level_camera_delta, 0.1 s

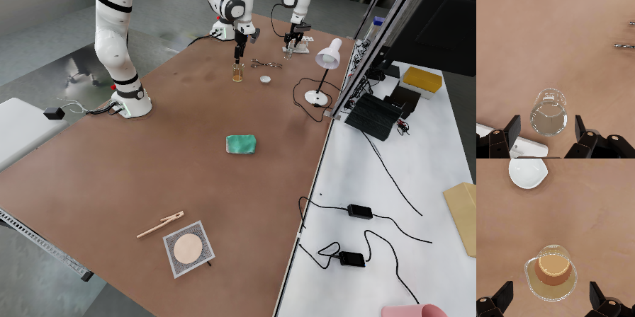R 52 628 1199, -1 100 -1, -29 -1 -96, 89. L 446 678 1541, 0 100 0, -94 0 -34, 69. Camera 760, 6 81 58, 100 -7 0

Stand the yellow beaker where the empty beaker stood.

R499512502500478500499 L493461489501500500499
